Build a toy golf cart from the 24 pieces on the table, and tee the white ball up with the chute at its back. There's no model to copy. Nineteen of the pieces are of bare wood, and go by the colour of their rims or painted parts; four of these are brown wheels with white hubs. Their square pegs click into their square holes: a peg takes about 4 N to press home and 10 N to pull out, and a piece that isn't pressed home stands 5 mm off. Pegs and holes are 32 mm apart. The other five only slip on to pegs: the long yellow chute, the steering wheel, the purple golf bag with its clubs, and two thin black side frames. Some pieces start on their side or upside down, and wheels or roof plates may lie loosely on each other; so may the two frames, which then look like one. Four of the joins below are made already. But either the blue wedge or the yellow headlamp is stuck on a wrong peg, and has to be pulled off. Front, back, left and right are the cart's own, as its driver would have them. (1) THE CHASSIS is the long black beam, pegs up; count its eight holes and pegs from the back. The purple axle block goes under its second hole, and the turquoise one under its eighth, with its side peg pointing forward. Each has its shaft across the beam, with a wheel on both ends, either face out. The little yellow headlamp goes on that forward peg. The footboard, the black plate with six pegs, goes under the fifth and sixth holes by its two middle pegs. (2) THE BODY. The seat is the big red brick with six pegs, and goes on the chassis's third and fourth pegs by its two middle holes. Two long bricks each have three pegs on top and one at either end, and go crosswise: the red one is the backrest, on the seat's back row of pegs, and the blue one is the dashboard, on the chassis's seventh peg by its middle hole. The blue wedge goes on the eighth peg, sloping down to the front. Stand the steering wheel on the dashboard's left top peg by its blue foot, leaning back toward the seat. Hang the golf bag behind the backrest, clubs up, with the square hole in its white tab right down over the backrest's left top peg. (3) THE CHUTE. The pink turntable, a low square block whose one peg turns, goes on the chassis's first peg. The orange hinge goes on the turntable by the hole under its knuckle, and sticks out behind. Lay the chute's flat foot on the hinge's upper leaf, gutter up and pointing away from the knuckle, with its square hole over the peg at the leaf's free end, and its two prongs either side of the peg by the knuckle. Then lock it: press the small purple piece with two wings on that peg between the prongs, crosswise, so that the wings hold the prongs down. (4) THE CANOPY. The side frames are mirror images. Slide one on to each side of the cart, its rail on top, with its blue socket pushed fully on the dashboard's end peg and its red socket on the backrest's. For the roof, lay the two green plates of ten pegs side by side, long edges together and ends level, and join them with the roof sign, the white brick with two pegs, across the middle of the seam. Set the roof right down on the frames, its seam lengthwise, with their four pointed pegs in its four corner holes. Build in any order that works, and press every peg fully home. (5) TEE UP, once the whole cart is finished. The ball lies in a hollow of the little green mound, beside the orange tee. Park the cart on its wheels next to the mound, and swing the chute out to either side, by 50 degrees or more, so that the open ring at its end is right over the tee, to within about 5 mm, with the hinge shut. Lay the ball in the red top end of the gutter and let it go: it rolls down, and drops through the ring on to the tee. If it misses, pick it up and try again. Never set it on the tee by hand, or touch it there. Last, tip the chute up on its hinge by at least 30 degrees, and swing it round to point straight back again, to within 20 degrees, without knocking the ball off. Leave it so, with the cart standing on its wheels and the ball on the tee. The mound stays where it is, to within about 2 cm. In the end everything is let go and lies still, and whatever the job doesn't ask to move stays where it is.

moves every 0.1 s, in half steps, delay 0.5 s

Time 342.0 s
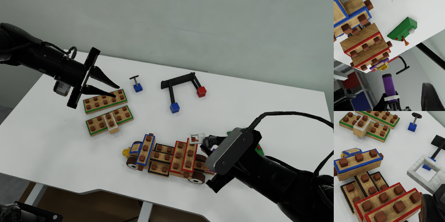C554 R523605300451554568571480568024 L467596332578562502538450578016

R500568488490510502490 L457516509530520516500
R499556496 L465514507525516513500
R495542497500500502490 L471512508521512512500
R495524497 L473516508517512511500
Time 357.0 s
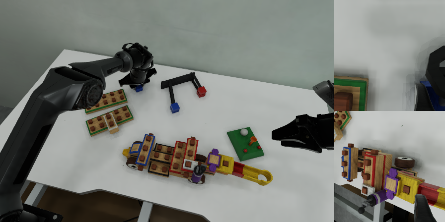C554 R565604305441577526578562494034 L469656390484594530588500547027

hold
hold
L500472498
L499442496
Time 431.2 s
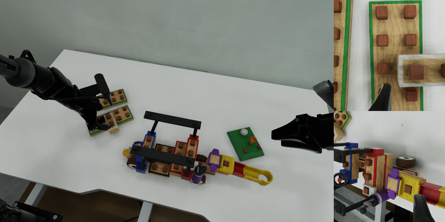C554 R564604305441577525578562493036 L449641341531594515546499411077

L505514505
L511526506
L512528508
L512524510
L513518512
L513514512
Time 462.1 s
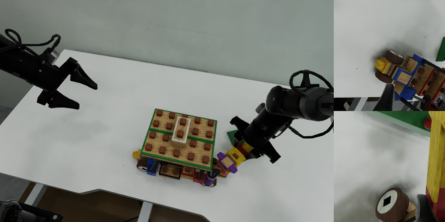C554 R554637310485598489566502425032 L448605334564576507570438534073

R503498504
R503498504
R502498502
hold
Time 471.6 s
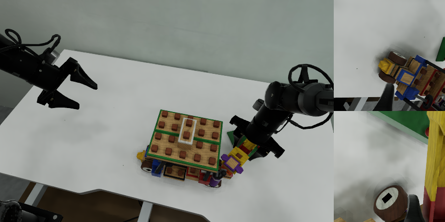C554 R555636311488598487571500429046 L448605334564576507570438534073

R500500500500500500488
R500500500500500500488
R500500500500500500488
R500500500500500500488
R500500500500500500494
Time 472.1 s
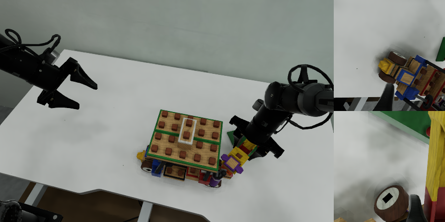C554 R555636311488598488571500429041 L448605334564576507570438534073

R500500500500500500494
R500500500500500500494
R500500500500500500504
hold
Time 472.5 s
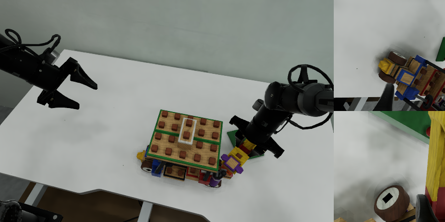C554 R555636311488598488571500429032 L448605334564576507570438534073

hold
R506500501500496500500
R513500502500492500500
R511500502500494500500
R508500500
R506500501
R506500499
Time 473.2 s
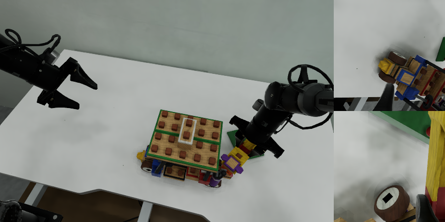C554 R555636311488599488572500430032 L448605334564576507570438534073

R506500499
R508500498
R506500499
R506500499
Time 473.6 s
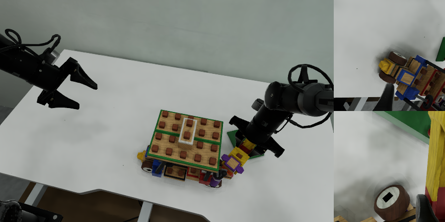C554 R555636311488599488573500432032 L448605334564576507570438534073

hold
hold
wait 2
R504500499500504500500
R504500499
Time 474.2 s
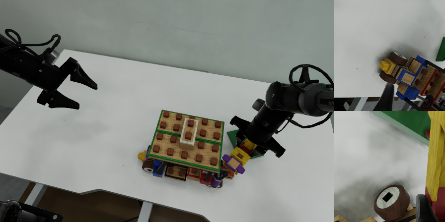C554 R556636311488598488573500432032 L448605334564576507570438534073

hold
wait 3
R500500500500500500514
R500500498500500500510
R500500498500500500505
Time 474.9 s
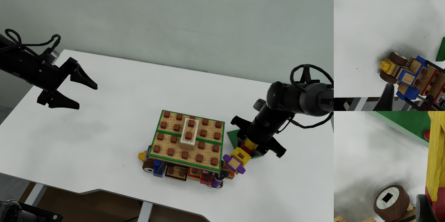C554 R557636311488598487573500431032 L448605334564576507570438534073

hold
hold
hold
hold
hold
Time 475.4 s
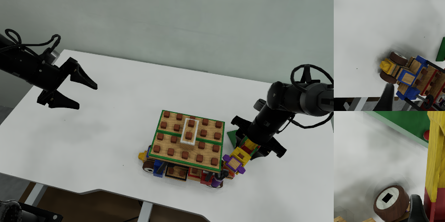C554 R557636310488598487573500431042 L448605334564576507570438534073

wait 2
R498500502500500500494
R498500502500500500494
R498498502500500500488
R498498502500500500488
R500500502500500500488
R500500502500500500494
R500500502500500500494
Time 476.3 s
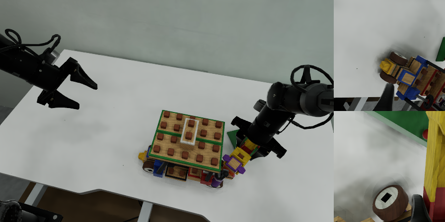C554 R557637310488598487572500431036 L448605334564576507570438534073

R500500502500500500494
R500500502500500500504
hold
hold
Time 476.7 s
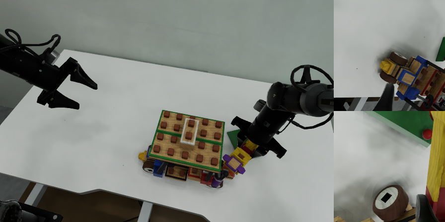C554 R557637310488598487572500431032 L448605334564576507570438534073

R494500501
R488500502
R487500505
R491500504
R495498503
R496500501
hold
R494500501
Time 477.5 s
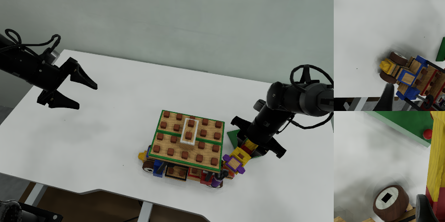C554 R556637311488598487572500431032 L448605334564576507570438534073

R490500502500502502500
R492500502
R494500501
R496500501
R496500501
R496500501
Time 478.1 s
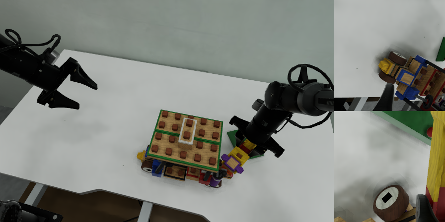C554 R555637311488598487572500431032 L448605334564576507570438534073

hold
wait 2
R498500500502500500514
R498500500502500500510
hold
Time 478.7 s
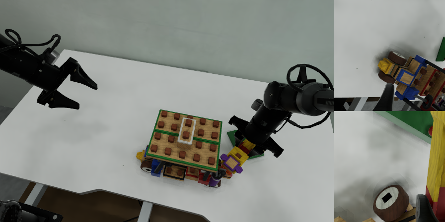C554 R555637311488598487572500431032 L448605334564576507570438534073

hold
hold
hold
hold
hold
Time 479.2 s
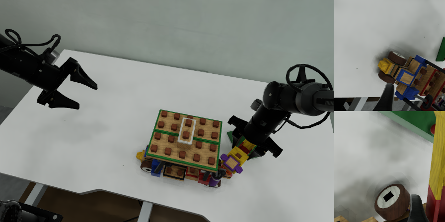C554 R554637311487598487572500430042 L448605334564576507570438534073

hold
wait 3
R505470503
R507440507
R513424516502488500500
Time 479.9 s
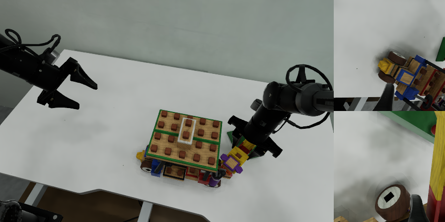C554 R554637311487598487572500430042 L448605334564576507570438534073

R517422525504474497500
R522446530503462495500
R525466532505454495500
R525486534505450495500
R525498534505450495500
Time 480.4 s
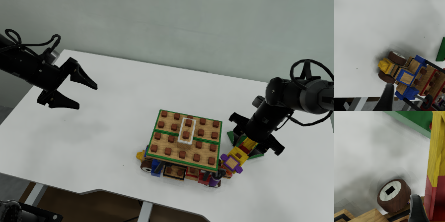C554 R554630312487598488572502431042 L448605334564576507570438534073

R525508534505450495500
R527512533505450495500
R525516534505450495500
R526518536505448495500
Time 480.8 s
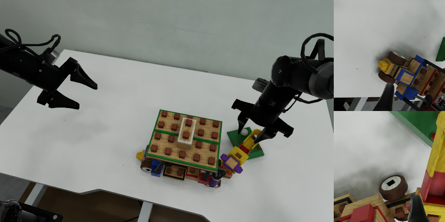C554 R556622318491599491586503449042 L448605334564576507570438534073

R526522539507448494500
R527526541507450494500
R527536541509450494500
R525542544509450494500
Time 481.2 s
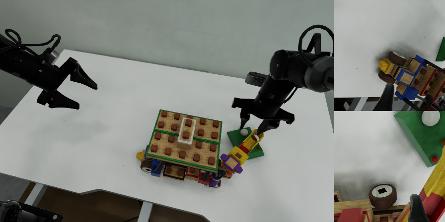C554 R559624323495600493598503478042 L448605334564576507570438534073

R521532532507466496500
R517532525505476497500
R516534519504484497500
R514536518504486497500
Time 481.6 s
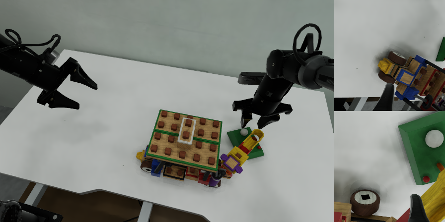C554 R562627328498600495600502502042 L448605334564576507570438534073

R513532516504488497500
R513526514504490497500
R513524512502490498500
R512524510502492498500
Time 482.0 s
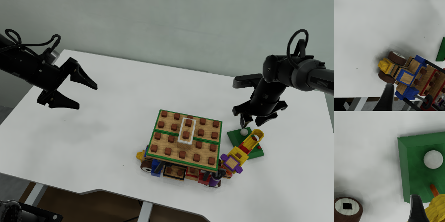C554 R563634331499600497598501519042 L448605334564576507570438534073

R512524510502492498500
R512522510502492498500
R512518508500494498500
R511514506
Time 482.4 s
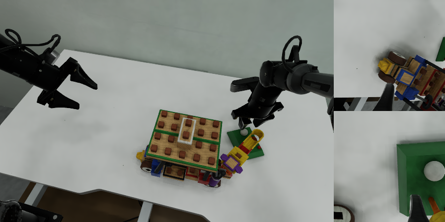C554 R563637333500600499597501524042 L448605334564576507570438534073

R511508506
R512504508
R510504508
R510504508
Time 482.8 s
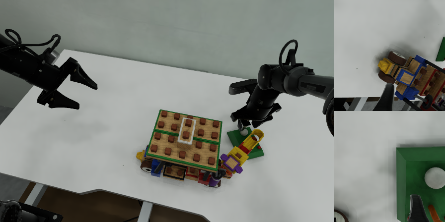C554 R564640333500600499596500527042 L448605334564576507570438534073

R507504507
R505502503
hold
hold
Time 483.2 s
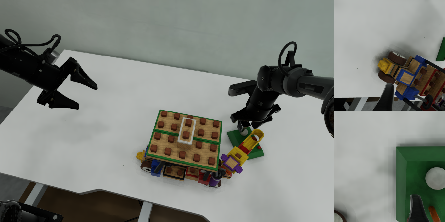C554 R564640333500600499596500527042 L448605334564576507570438534073

hold
R500516502
R499528504502500502500
R499532504
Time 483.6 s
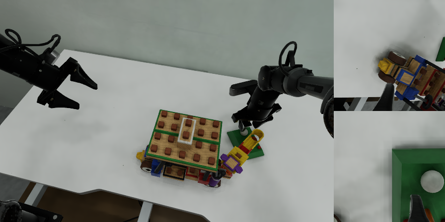C554 R565641334501600499596500528042 L448605334564576507570438534073

R498530500
R497526496
R497522495
R496522493
R496522493
R496522493
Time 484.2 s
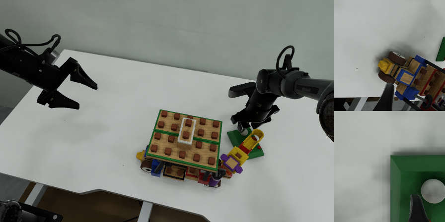C554 R565645335501600501596499529042 L448605334564576507570438534073

R496518491
R496512491
R496508491
R496506491
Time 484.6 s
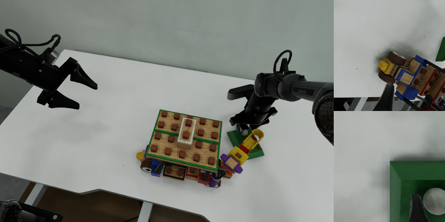C554 R565648336501600501596499529042 L448605334564576507570438534073

R496506491
R496506491
R496504491
R497502495
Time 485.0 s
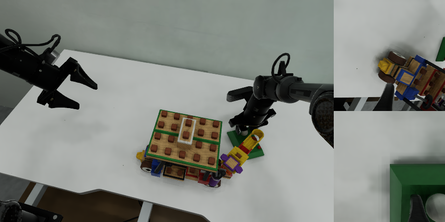C554 R565650336501600501596499529042 L448605334564576507570438534073

hold
hold
hold
R498500500500500500495
R498500500500500500495
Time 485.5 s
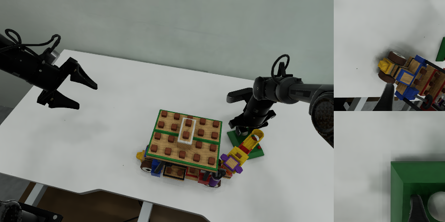C554 R565650335501600500596499529042 L448605334564576507570438534073

R498500500500500500492
R500498500500500500492
R500500500500500500492
R500500500500500500492
R500500500500500500492
